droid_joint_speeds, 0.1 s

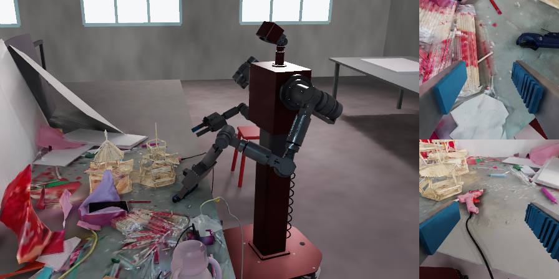R joints 46 -94 81 122 -34 -13 -153, 277 -391 139, 92 0 -40, -1 -100 -1, 74. L joints -121 -75 120 -94 -39 79 13, 534 241 120, 36 -44 -82, -75 -66 3, 51. Camera 950 1678 888, -32 -88 -34, -94 34 0

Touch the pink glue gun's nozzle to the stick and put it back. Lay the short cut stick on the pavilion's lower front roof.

[0.00, 0.00, 0.00, 0.00, 0.00, 0.00, 0.00, 0.00, -0.03, -0.05, -0.01, 0.29, -0.10, -0.24, 0.35, 0.31]
